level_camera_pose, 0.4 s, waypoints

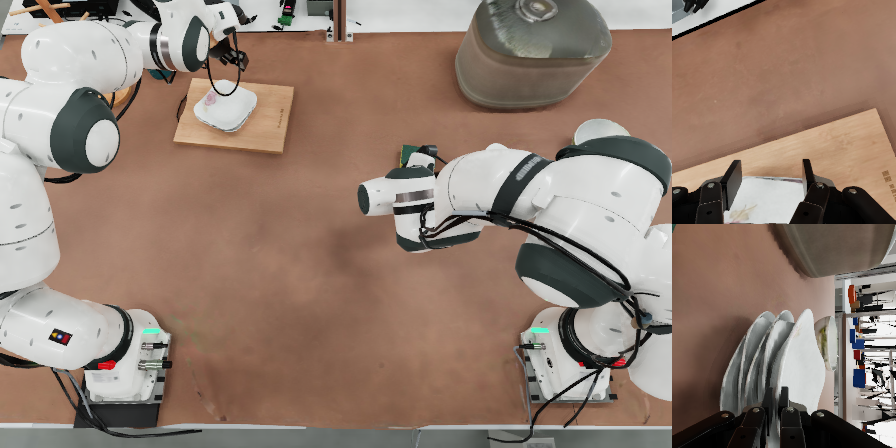R 353 947 487, 86 38 34, 38 -92 7, 10. L -303 906 841, 14 94 31, 91 0 -41, 56. Camera 1032, -1 93 36, 100 1 0
R588737372586538534538408507010 L424726460514594531591500459056

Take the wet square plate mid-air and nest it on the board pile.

R571713369574537556534407517000 L434711445534594504582473449032
